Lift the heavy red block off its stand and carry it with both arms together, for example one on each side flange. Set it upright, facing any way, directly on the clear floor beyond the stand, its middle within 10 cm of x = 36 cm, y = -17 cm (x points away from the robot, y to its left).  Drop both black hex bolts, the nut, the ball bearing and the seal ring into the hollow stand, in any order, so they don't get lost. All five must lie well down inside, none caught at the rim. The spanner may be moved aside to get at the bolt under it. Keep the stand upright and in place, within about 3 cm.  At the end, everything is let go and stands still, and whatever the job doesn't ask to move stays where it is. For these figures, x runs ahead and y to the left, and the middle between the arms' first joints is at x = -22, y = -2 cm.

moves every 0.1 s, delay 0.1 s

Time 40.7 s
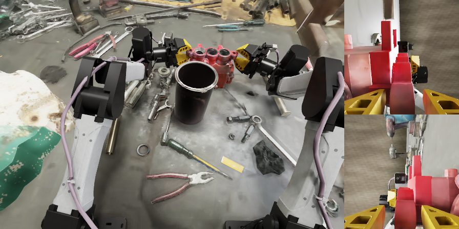C558 R566606384422500562503600504035 L522605387598499521499400498035

R497506499495500503500 L495506501
R497506499495499503500 L495506501
R497507499495499503500 L495506501
R497507499495499503500 L495506501
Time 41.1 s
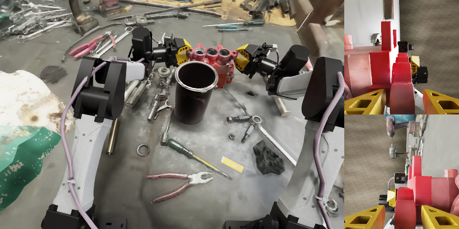C558 R566606384422500562503600505035 L522605387598499521499400498035

R498506499494500503500 L496506500
R498506500494500503500 L497506500
R498506500494500503500 L498506500
R497506499494500503500 L498506500
R498506499494500503500 L498506500
R498506499494500503500 L498506500
R497506499494499503500 L498506500
R497506499494499503500 L498506500
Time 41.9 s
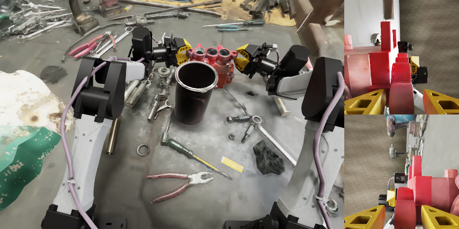C558 R566606384422499562503600505035 L522605387598499521499400498035

R498506499494500503500 L498506500
R498506499494500503500 L498505500
R498506499494500503500 L498505500
R497506499494500503500 L498505500
R497506499494500503500 L486505499
R497506499494499503500 L473505498
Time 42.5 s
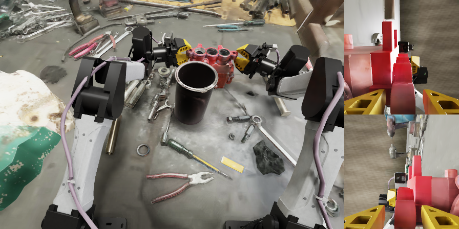C558 R566606384422499562503600505035 L522605387598499521499400499035

R497506499494499503500 L462505494
R497506499494500503500 L457505490
R498506499494500503500 L460499479499503508500
R497506499494500503500 L464486472503506515500
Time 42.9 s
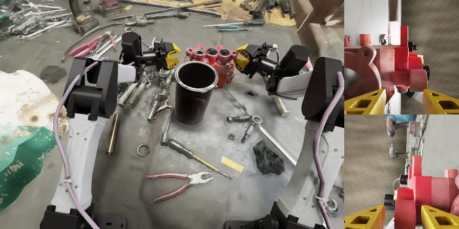C558 R566606384422499562503600505035 L508614387597505523503401512035

R497506499494499503500 L477469475516507512500
R497506499494499503500 L478459475531509512500
R497506499494500503500 L476471471526510515500
R498506499494500503500 L478479477525509513500
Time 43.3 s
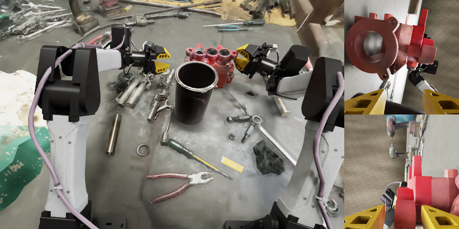C558 R566606384422499562503600505035 L501611378597520516517404520035

R498506499494500503500 L474476483533510514500
R497506499494499503500 L471475481529509517500
R497506499494499503500 L475476485528508515500
R497506499494500503500 L474478484528509517500
